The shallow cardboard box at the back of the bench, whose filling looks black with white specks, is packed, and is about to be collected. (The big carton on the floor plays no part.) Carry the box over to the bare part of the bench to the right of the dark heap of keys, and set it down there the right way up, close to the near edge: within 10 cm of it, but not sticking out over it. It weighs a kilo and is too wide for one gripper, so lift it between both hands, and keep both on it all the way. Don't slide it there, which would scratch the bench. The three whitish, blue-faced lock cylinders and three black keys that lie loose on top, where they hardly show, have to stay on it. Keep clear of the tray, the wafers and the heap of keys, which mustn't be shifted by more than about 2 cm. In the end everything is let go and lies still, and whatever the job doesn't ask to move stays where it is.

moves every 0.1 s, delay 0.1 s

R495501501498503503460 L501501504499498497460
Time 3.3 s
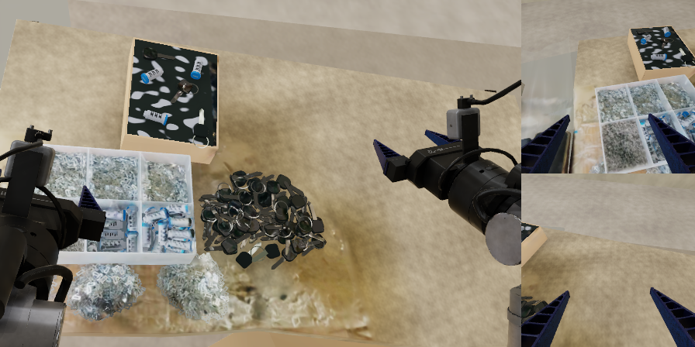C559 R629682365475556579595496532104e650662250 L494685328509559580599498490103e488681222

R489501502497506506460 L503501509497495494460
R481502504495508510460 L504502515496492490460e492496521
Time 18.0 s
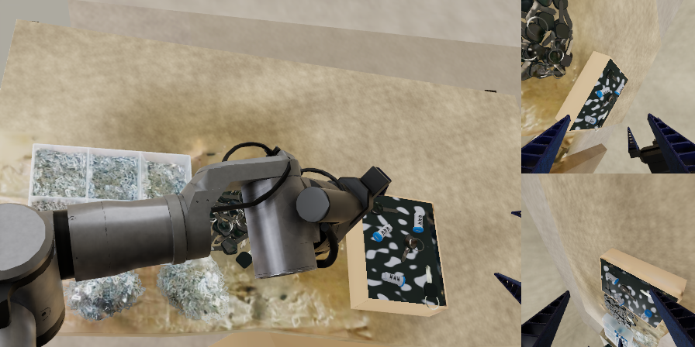C559 R669679321475577559501561421103e673641221 L603679326568565535544427552102e493637283

done
